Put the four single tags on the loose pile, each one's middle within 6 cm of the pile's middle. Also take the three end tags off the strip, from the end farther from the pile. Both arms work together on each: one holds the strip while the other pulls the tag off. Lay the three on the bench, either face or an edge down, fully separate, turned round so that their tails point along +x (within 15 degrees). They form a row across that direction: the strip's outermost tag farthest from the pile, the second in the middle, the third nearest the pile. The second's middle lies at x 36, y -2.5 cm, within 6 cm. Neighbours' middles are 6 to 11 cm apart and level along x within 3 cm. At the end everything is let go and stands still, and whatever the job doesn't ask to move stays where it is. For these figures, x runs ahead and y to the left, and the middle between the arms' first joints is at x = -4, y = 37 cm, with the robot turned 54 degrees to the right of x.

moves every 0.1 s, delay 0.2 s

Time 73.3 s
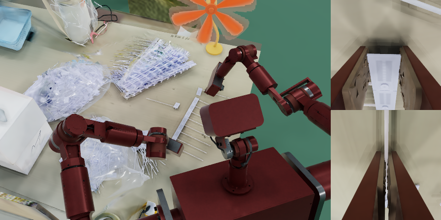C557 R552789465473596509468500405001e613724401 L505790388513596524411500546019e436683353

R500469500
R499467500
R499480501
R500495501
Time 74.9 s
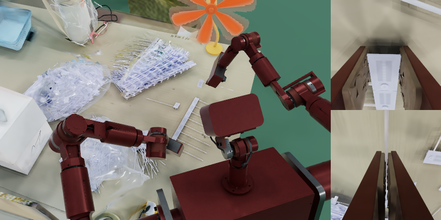C557 R551774465473596510468500405000e614719403 L505790388513596524411500546019e436683353

hold
hold
hold
hold
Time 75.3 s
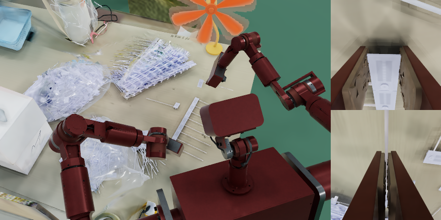C557 R551774465473596510468500405000e614719403 L505790388513596524411500546019e436683353

hold
hold
R496500496502492500508
R492500493504484500500
R490500492505482500500
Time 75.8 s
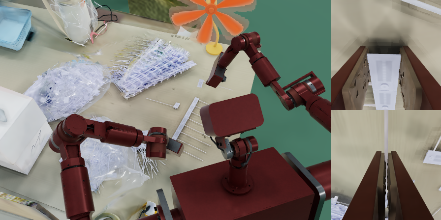C557 R551774465473596509470501405001e614719403 L505790388513596524411500546019e436683353

R489500491505482500500
R490500491505482500500
R490500491505483501500
R490500491506483501500
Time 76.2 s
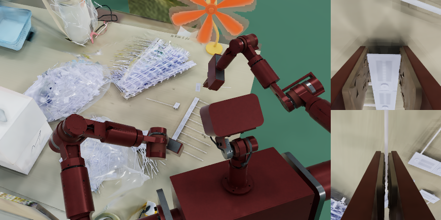C557 R547775461471595509496508400001e614721402 L505790388513596524411500546019e436683353

R490501491506482500500
R490501492505482500500
R489500492505482501500
R489500491506482501500
